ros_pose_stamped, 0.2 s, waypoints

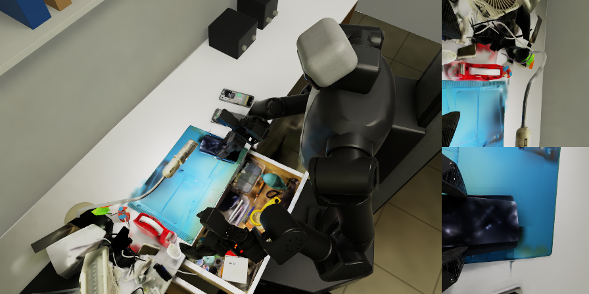R 377 -75 34, 53 -8 -85, -15 -99 0, 66. L 371 349 240, 79 -19 -59, -24 -97 -2, 92. Camera 189 646 1261, 13 -50 -85, -97 -25 0
right_pose: {position: {x: 0.3766, y: -0.0748, z: 0.0345}, orientation: {x: 0.958, y: -0.074, z: 0.276, w: 0.021}}
right_gripper: {position: 0.0660}
left_pose: {position: {x: 0.3708, y: 0.3491, z: 0.2402}, orientation: {x: 0.884, y: -0.112, z: 0.450, w: 0.048}}
left_gripper: {position: 0.0924}

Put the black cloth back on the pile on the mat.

right_pose: {position: {x: 0.3770, y: -0.0748, z: 0.0346}, orientation: {x: 0.958, y: -0.073, z: 0.277, w: 0.021}}
right_gripper: {position: 0.0924}
